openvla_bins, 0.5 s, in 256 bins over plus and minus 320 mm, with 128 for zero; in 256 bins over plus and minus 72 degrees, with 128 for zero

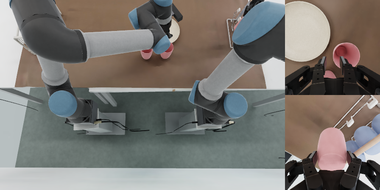R 585 -426 882, 15 50 85, 76 -61 22, 60. L 127 -339 928, 16 20 97, 49 84 -25, 29. Camera 973, 0 -26 -97

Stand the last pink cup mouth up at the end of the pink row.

79 129 125 104 87 141 61 119 121 110 156 175 115 88
